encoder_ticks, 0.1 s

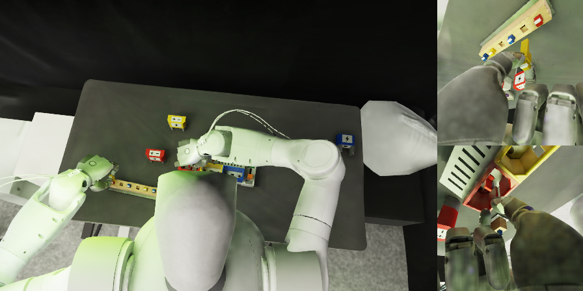R joints 98 -20 -29 90 -116 0 22, 370 62 100, 7 8 -99, -21 -97 -9, 10, tips -46 -82 194, -44 -97 193, -29 -73 101, -9 -77 96, 10 -85 87. L joints 112 -108 -37 126 -119 20 5, 309 322 136, 3 -2 -100, 99 -16 3, 8, tips -40 88 190, -41 104 191, -23 80 98, -2 81 92, 15 86 84. Camera 33 -36 1199, 35 -1 -94, 1 -100 1
3167,1821,1716,3078,724,2044,2301,10,-46,-82,194,-44,-97,193,-29,-73,101,-9,-77,96,10,-85,87,3322,824,1629,3486,691,2277,2100,8,-40,88,190,-41,104,191,-23,80,98,-2,81,92,15,86,84

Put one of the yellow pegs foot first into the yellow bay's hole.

3155,1785,1752,3058,866,2092,2367,26,-50,-74,198,-47,-104,196,-29,-73,101,-9,-77,96,10,-85,87,3352,806,1664,3481,762,2275,2153,0,-40,88,191,-41,104,191,-23,80,98,-2,81,92,15,86,84
